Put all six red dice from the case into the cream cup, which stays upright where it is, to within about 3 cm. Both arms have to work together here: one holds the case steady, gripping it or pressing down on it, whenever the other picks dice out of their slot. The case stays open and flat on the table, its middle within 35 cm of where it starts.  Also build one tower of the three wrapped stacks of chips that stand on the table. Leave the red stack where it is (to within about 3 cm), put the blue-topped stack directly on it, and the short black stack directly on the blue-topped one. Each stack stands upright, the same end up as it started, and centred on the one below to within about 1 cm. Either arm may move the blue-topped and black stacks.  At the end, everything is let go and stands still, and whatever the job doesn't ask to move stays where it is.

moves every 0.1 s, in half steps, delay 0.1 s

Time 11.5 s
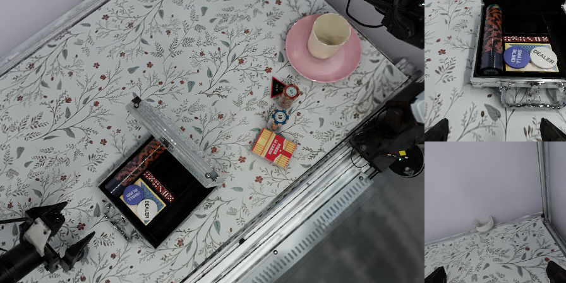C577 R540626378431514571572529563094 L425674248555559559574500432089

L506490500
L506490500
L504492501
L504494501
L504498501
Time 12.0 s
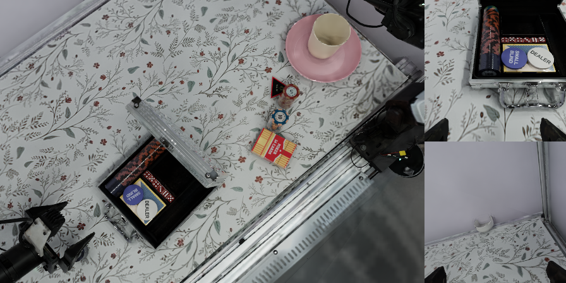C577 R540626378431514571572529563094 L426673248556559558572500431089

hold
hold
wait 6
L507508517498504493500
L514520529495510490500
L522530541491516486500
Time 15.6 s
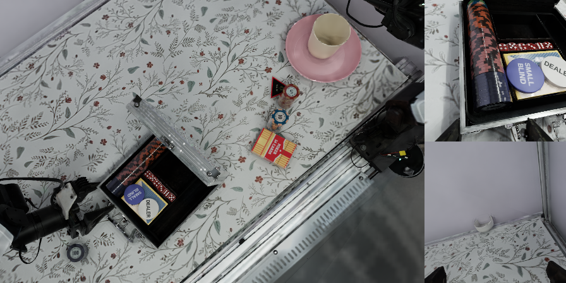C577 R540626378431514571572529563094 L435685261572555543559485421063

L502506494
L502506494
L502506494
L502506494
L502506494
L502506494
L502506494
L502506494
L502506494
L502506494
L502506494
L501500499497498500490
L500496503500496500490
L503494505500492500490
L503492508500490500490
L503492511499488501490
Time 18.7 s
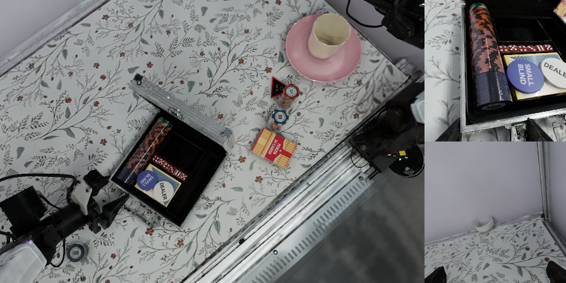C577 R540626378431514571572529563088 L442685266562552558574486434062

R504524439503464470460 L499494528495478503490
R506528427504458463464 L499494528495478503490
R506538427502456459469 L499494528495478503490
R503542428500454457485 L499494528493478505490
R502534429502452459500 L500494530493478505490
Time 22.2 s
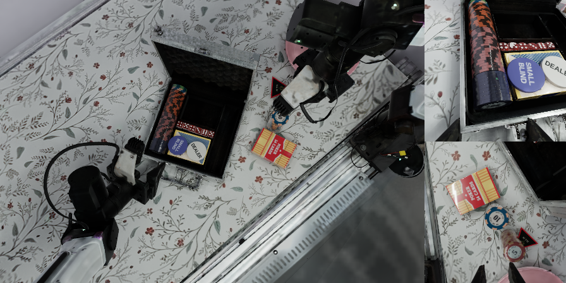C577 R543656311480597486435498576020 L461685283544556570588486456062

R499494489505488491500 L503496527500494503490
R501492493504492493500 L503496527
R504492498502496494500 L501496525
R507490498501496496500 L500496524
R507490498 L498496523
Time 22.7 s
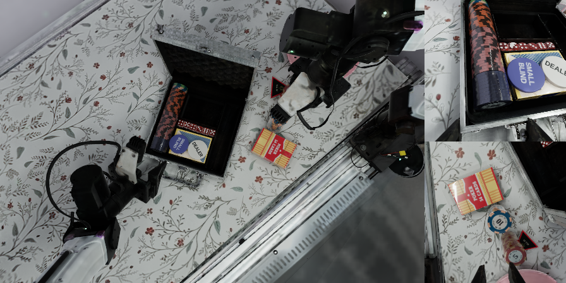C577 R542656310483598487431497573020 L462685284544556570589486456062

R505490497 L498496523
R505492497 L498496523
R505496497 L498496520
R504500498 L495496514
L492498509
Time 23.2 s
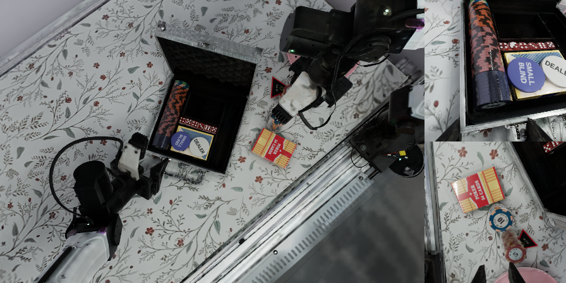C577 R542655310484598487430498572020 L463685286544556570589486456062

L489498506
L490496505
L492496506
L493496505
L493496505
L493496505
L493496505
L493496505
L493498505
L495498503
L496498504
L496498504
L497498503
L497496503
L497498503
L497498503
L497498503
L497498503
L497498503
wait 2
R489508485508486494500 L505498507
R479516473513474488500 L511498512
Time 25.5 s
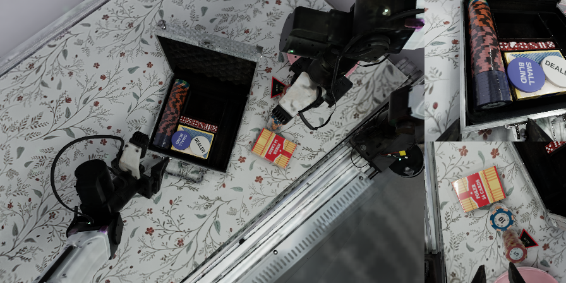C577 R542655310485598487430498571020 L463685286543557570589486457062

R462524464517462483500 L517498517
R457532467520458480500 L517498520
R445532483520458483500 L521498519
R434532492520458486500 L521498516
R444524503515466489500 L520498510
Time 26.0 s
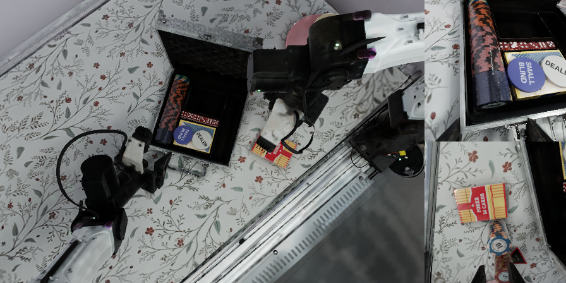C577 R532660303496600494415500552020 L465685289541557571590486459062

R441522515511472494500 L520498507503506500490
R439520523508476497500 L519498506503508500490
R428520530506476500500 L520498504503508500490
R448518526504482498500 L519498503503508500490
R451528531504486498500 L518502500503508500490
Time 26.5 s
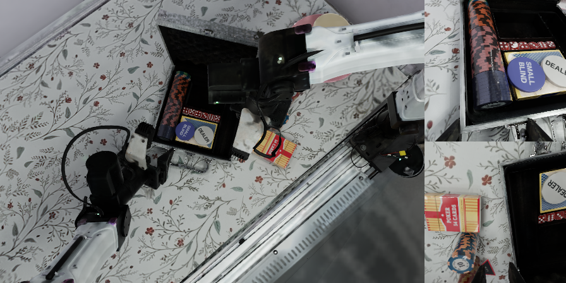C577 R517664303498600499407498537020 L466685291540557572591486461062

R455532532504488498500 L517506499503510500490
R463530526504490498500 L515506498503510500490
R474540523503492497500 L517510496503510500490
R486542519 L515512495501510501490
R490540518 L517516493501510501490
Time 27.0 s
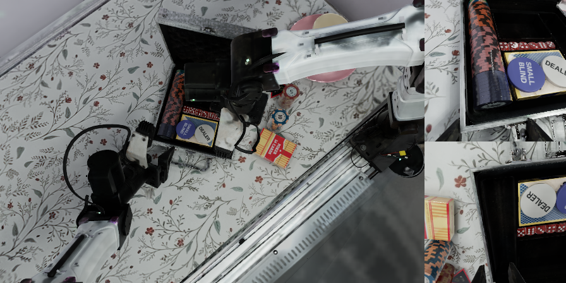C577 R509670306498600500405498530020 L466685292540556572591486461062

R495534517 L515516492501510501490
R502534515 L515516492500510500490
R508536515 L515516489499510501490
R514538515501502493500 L513516488499510501490
R518544516501502490500 L513516488499510501490
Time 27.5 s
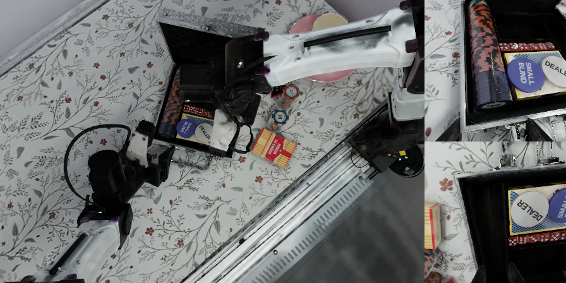C577 R505673307494600500404495529020 L466685293540555573591486461062

R519544514501502490500 L513516488499510501490
R519542514501502490500 L513516488499510501490
R521540513501502490500 L512514487497510503490
R522534514501502490500 L513516485496510502490
R523530513501502490500 L513514485496510502490
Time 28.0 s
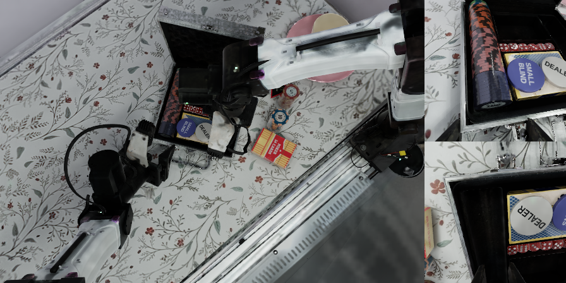C577 R504677307494600500404495528020 L466685293540555574591486461062

R525526514501502490500 L513514485496510502490
R526524513501502490500 L513514485496510502490
R526524513501502490500 L513514485496510502490
R526522513501502490500 L513514485496510502490
R523518513501502490500 L513514485496510502490
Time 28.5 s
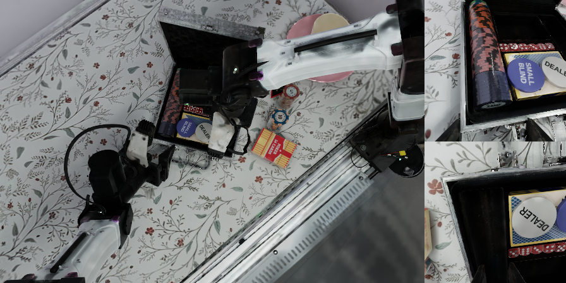C577 R505678307495600500404495529020 L466685293540555574591486461062

R515510508 L513514485496510502490
R509506502 L513514485496510502490
R506504500 L513514485496510502490
L513516485496510502490
L513514485496510502490
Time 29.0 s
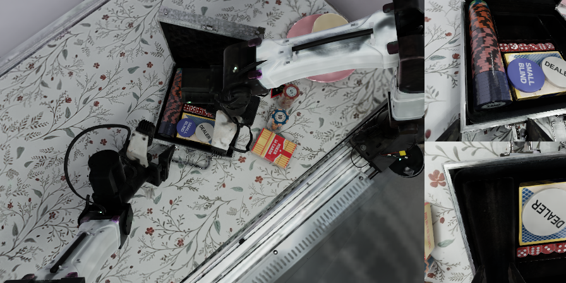C577 R507680309498600501404498529020 L466685293540555574591486461062

L513514485496510502490
L513514485496510502490
R493502505500496500500 L513514485496510502490
R486506509500494500500 L513514485496510502490
R482508514500492500500 L513514485496510502490
R480500514500494503500 L513514485496510502490
R472492513499494507500 L513514485496510502490
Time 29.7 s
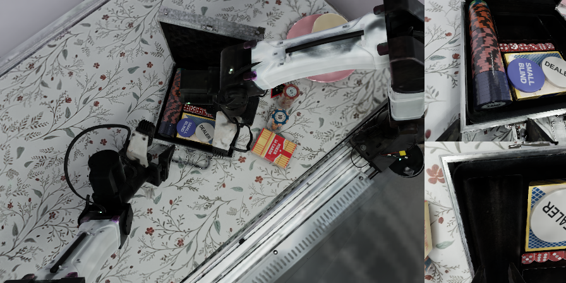C577 R507683310501600501404501527020 L466685293540555574591486461062

R467484513499494510500 L513514485496510502490
R464486513499494510500 L513514485496510502490
R464490513500494508500 L513514485496510502490
R467490510500494508500 L513514485496510502490
R469486507500496508500 L513514485496510502490
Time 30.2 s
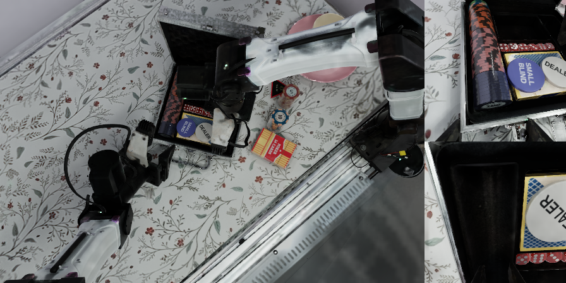C577 R506684312502600501403501524020 L466685293540555574591486461062

R473482506500496508500 L513514485496510502490
R475482504499498510500 L513514485496510502490
R478482504500500508500 L513514485496510502490
R478484504500500508500 L513514485496510502490
R479484503500500508500 L513514485496510502490
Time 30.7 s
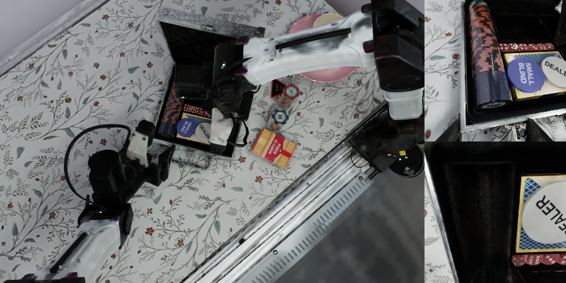C577 R505685312501600501402501522020 L466685293540555574591486461062

R480484501499500507500 L513514485496510502490
R487490502 L513514485496510502490
R492494500 L513514485496510502490
L513514485496510502490
L513514485496510502490
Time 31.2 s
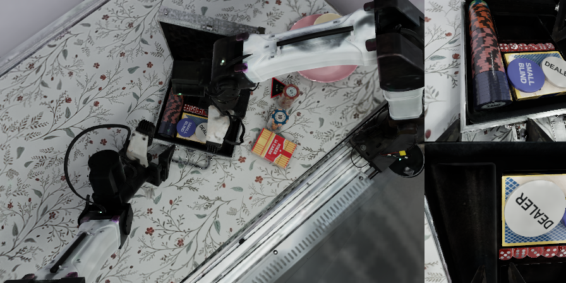C577 R502683313498600501402498522020 L466685293540555574591486461062

L513514485496510502490
L513514485496510502490
R500506497 L513514485496510502490
R500512494 L513514485496510502490
R500516494 L513514485496510502490
R501520493 L513514485496510502490
R504520493 L513514485496510502490
R507520493 L513514485496510502490
R509524492 L513514485496510502490
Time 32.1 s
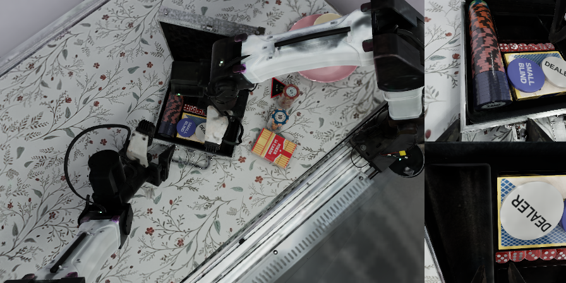C577 R501684313497600501402497522020 L466685293540555574591486461062

R512528492 L513514485496510502490
R516532491 L513514485496510502490
R521536492498500493500 L513514485496510502490
R521530492498500493500 L513514485496510502490
R518524492 L513514485496510502490
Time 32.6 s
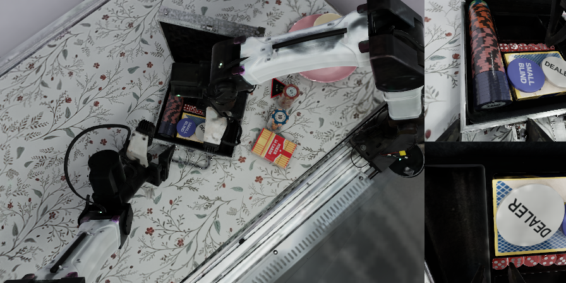C577 R500685313496600501403496522020 L466685293540555574591486461062

R518520492 L513514485496510502490
R518518492 L513514485496510502490
R518518492 L513514485496510502490
R519518490500500494500 L513514485496510502490
R518516492 L513514485496510502490
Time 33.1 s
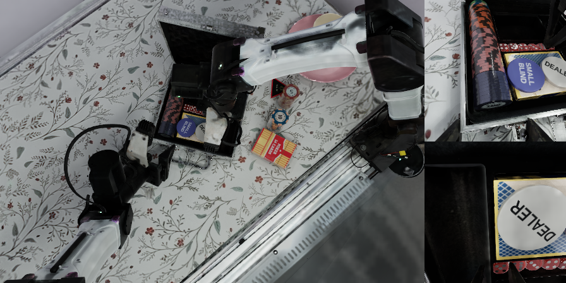C577 R501687313496600501402496522020 L466685293540555574591486461062

R512510495 L513514485496510502490
R513510498 L513514485496510502490
R514510496 L513514485496510502490
R514510496 L513514485496510502490
R513510498 L513514485496510502490
R513510498 L513514485496510502490
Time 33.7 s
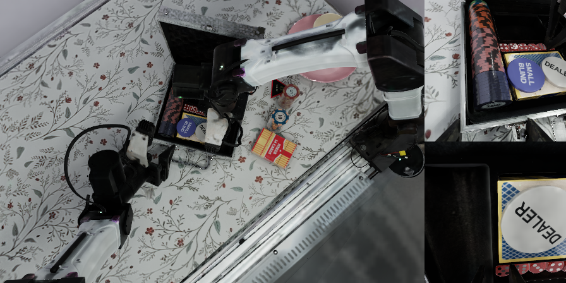C577 R501687313496600501403496522020 L466685293540555574591486461062

R513510498 L513514485496510502490
R513510498 L513514485496510502490
R513510498 L513514485496510502490
R513510498 L513514485496510502490
R513510498 L513514485496510502490
R511510497500502494487 L513514485496510502490
R510510498500500494487 L513514485496510502490
R511510497500500494492 L513514485496510502490
R507510498 L513514485496510502490
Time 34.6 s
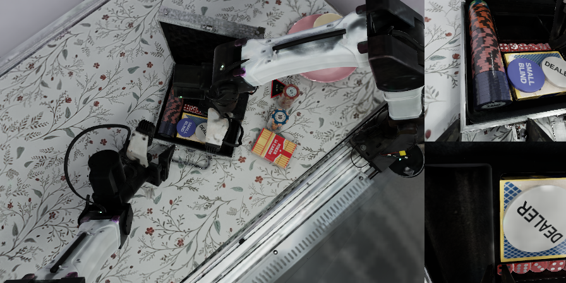C577 R501687313496600500403496522006 L466685293540555574591486461062

R511510497500500497540 L513514485496510502490
R518510495500500497540 L513514485496510502490
R521510495501500501531 L513514485496510502490
R511510497502500507505 L513514485496510502490
R507510498 L513514485496510502490
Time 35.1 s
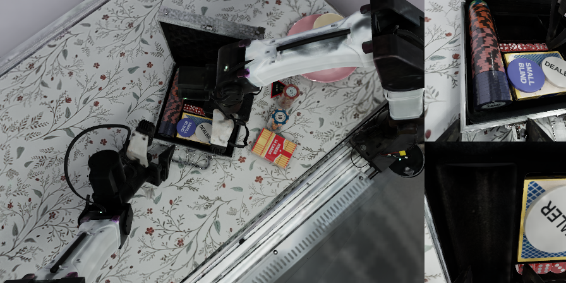C577 R505687312498600500402498522046 L466685293540555574591486461062

R500508500 L513514485496510502490
R499494499503500497500 L513514485496510502490
R497482500502500494500 L513514485496510502490
R494468500501500493500 L513514485496510502490
R494456500500500492500 L513514485496510502490
R482454502501500493500 L513514485496510502490
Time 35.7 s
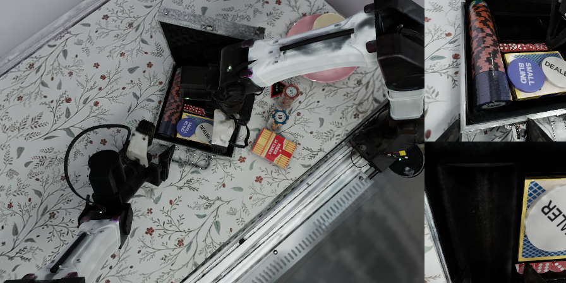C577 R505687312498600500402498522047 L466685293540555574591486461062

R471456506 L513514485496510502490
R472468504 L513514485496510502490
R478478507500500494500 L513514485496510502490
R481482507498500493500 L513514485496510502490
R472480507500500494500 L513514485496510502490
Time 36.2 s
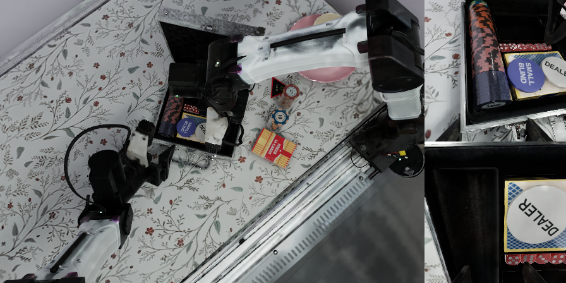C577 R502684312502600499402502522047 L466685293540555574591486461062

R475480504498500496500 L513514485496510502490
R479482505498500496464 L513514485496510502490
R481484507497500495464 L513514485496510502490
R481486507497500495475 L513514485496510502490
R485486505 L513514485496510502490
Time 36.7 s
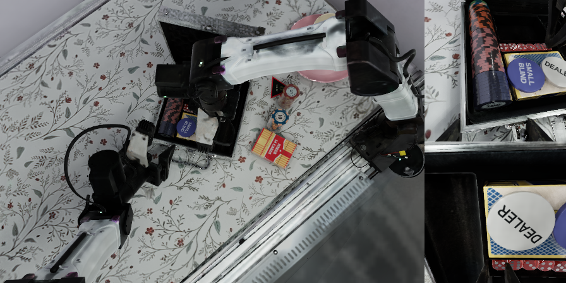C577 R498685312507600499403507522012 L466685293540555574591486461062

R492482506 L513514485496510502490
R493478507 L513514485496510502490
R492478506 L513514485496510502490
R491478508 L513514485496510502490
R488478508 L513514485496510502490
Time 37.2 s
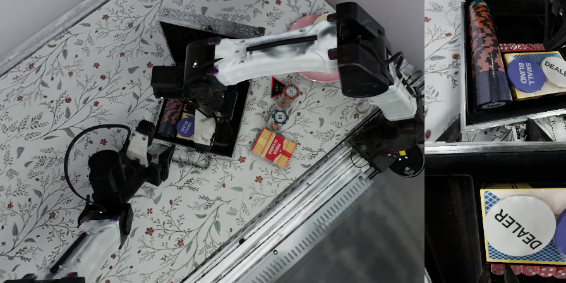C577 R498685312510600498403510522012 L466685293540555574591486461062

R489480506 L513516485496510502490
R493488505 L513514485496510502490
R500496500 L513514485496510502490
L513514485496510502490
L513514485496510502490
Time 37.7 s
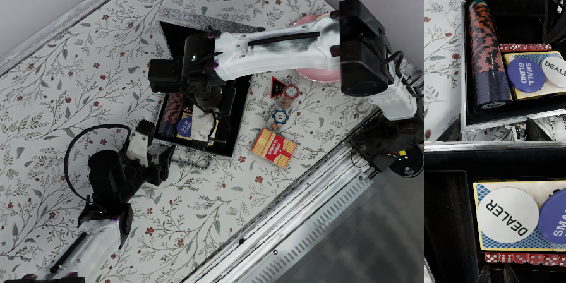C577 R496683313508600498403508522012 L466685293540555574591486461062

L513514485496510502490
L513514485496510502490
R500506500 L513514485496510502490
R501510501 L513514485496510502490
R503516503 L513514485496510502490
R503522505 L513514485496510502490
R506524505 L513514485496510502490
R506522505 L513514485496510502490
R504522504 L513514485496510502490
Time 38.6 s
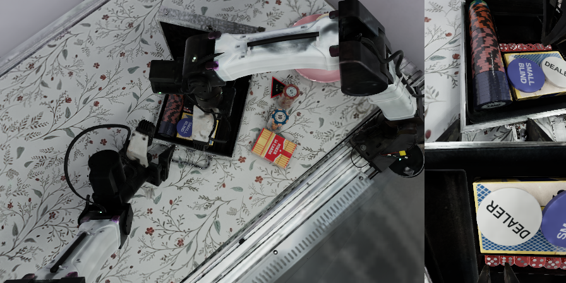C577 R497684313508600498403508522012 L466685293540555574591486461062

R503522503 L513514485496510502490
R506526502 L513514485496510502490
R507528501 L513516485496510502490
R506524502 L513514485496510502490
R504520501 L513514485496510502490
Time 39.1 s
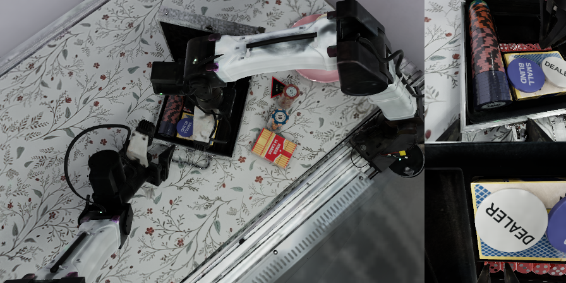C577 R497686314508600498403508522012 L466685293540555574591486461062

R504518501 L513514485496510502490
R506516502 L513514485496510502490
R507516501 L513514485496510502490
R507516501 L513514485496510502490
R507514501 L513514485496510502490
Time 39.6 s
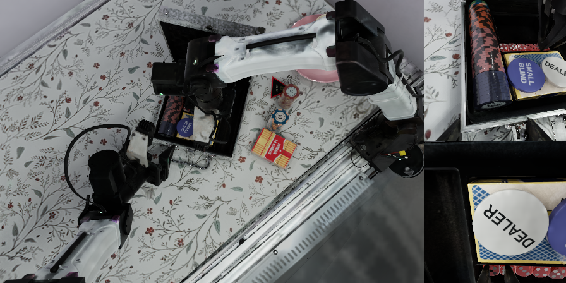C577 R497687314507600498403507522012 L466685293540555574591486461062

R507512501 L513514485496510502490
R507512501 L513514485496510502490
R507512501 L513516485496510502490
R507512501 L513514485496510502490
R507512501 L513514485496510502490
R507512501 L513514485496510502490
R507512501 L513514485496510502490
R507512501 L513514485496510502490
R507512501 L513514485496510502490
R507512501500502497513 L513516485496510502490
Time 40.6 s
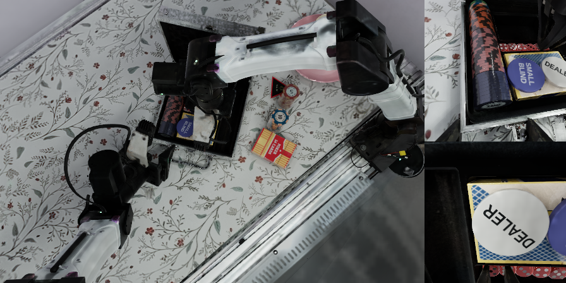C577 R497687314507600498403507522012 L466685293540555574591486461062

R507510501500500497513 L513514485496510502490
R507510501500500497509 L513514485496510502490
R501510501 L513514485496510502490
R503512500503500505500 L513514485496510502490
R504514501505500510500 L513514485496510502490
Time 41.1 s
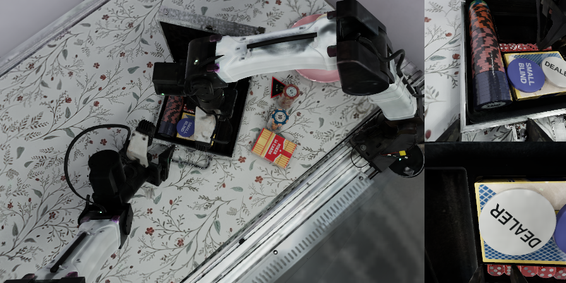C577 R498687313508600497403508522023 L466685293540555574591486461062

R504516501505500515500 L513514485496510502490
R501518501507500517500 L513514485496510502490
R501522501506500511500 L513514485496510502490
R501528501506500505500 L513514485496510502490
R501530501 L513514485496510502490
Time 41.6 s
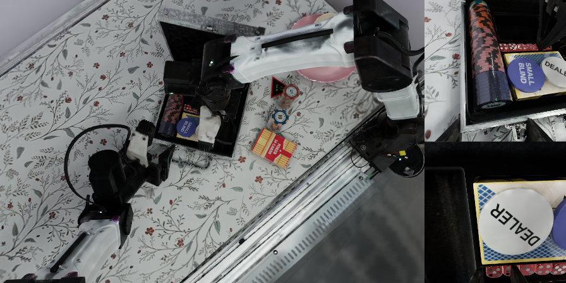C577 R497687314497600498402498522023 L466685293540555574591486461062

R507530501505500497500 L513514485496510502490
R507530501504502496500 L513514485496510502490
R507530501504502496500 L513514485496510502490
R507530501505500494500 L513514485496510502490
R507530501505500494489 L513514485496510502490
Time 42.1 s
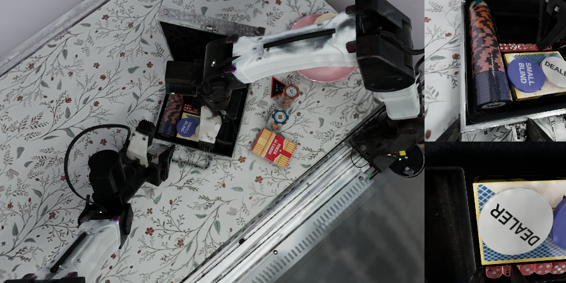C577 R497687314496600498402496522023 L466685293540555574591486461062

R507530501505500494489 L513514485496510502490
R510530501505502494492 L513514485496510502490
R507530501504502496500 L513514485496510502490
R504530501504500496500 L513514485496510502490
R504530501504500496500 L513514485496510502490
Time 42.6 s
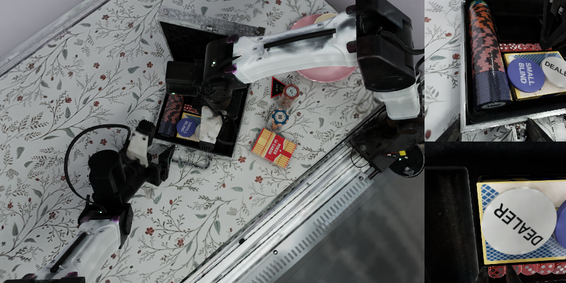C577 R498687313497600498402497522015 L466685293540555574591486461062

R504530501504500496500 L513514485496510502490
R504530501504502496500 L513514485496510502490
R504530501504502496500 L513514485496510502490
R504530501504502496500 L513514485496510502490
R504530501504500496500 L513514485496510502490
R504530501504500496500 L513514485496510502490
R504530501504500496500 L513514485496510502490
R504530501504502496500 L513514485496510502490
R504530501504502496500 L513514485496510502490
R504530501504500496500 L513514485496510502490
R504530501504500496500 L513514485496510502490
R503520500504502496500 L513514485496510502490
R500508500504502496500 L513514485496510502490
R500504500504502496500 L513514485496510502490
R500498500504502496500 L513514485496510502490
R497486500 L513514485496510502490
R497474500 L513514485496510502490
R497464500 L513514485496510502490
R496454502 L513514485496510502490
R492456500 L513514485496510502490
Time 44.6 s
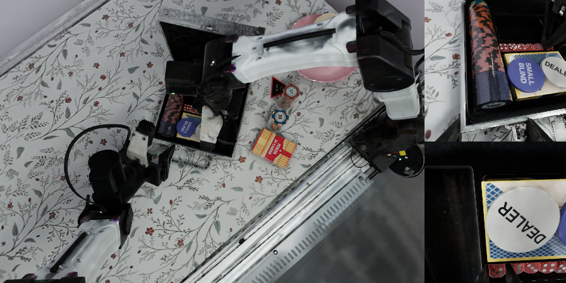C577 R499686313499600498402499522014 L466685293540555574591486461062

R492462500 L513514485496510502490
R492470500 L513514485496510502490
R492472500506502502500 L513514485496510502490
R489472501504502504500 L513514485496510502490
R487472502506502505500 L513514485496510502490
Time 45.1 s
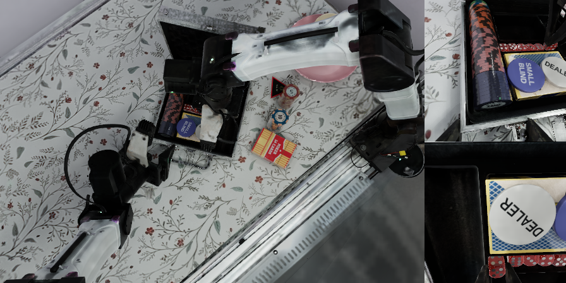C577 R499684313500600498402500522014 L466685293540555574591486461062

R487476502504502504500 L513514485496510502490
R495484503 L513514485496510502490
R499490501 L513514485496510502490
R500496500 L513514485496510502490
R501496499 L513514485496510502490
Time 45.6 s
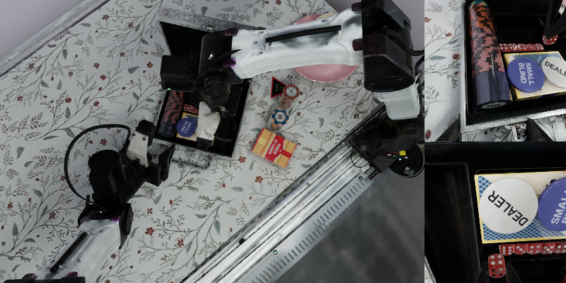C577 R497682314499600500403499523014 L466685293540555574591486461062

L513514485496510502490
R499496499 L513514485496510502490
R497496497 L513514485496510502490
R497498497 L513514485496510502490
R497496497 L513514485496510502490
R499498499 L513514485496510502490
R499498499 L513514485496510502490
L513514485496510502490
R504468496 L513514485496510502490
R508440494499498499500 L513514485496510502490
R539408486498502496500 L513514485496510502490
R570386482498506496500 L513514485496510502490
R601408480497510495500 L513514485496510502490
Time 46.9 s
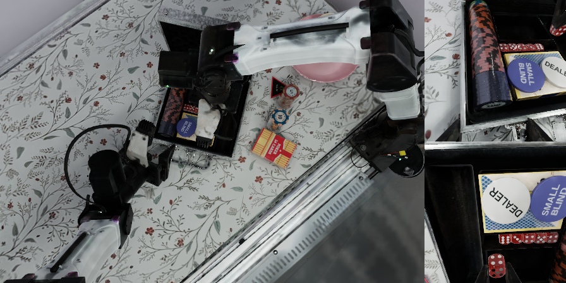C577 R498675314499600501403498523014 L466685293540554574591486461062

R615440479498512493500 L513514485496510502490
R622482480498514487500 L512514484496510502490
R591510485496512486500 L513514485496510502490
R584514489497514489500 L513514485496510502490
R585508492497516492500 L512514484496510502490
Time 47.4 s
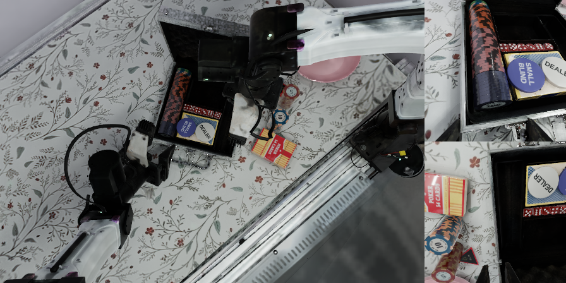C577 R516661311498600501404498529013 L466685293540554574591486461062

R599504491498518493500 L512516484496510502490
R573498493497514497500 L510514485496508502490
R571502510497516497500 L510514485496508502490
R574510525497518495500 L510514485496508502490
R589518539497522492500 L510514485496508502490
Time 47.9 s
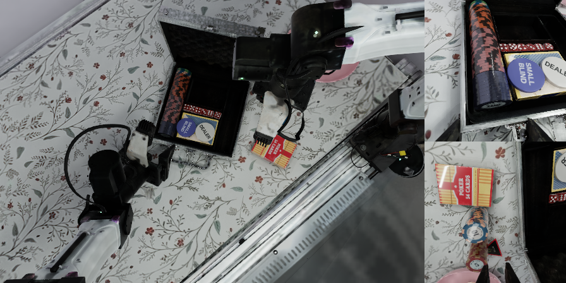C577 R530659310498600501407497536013 L466685293540554574591486461062

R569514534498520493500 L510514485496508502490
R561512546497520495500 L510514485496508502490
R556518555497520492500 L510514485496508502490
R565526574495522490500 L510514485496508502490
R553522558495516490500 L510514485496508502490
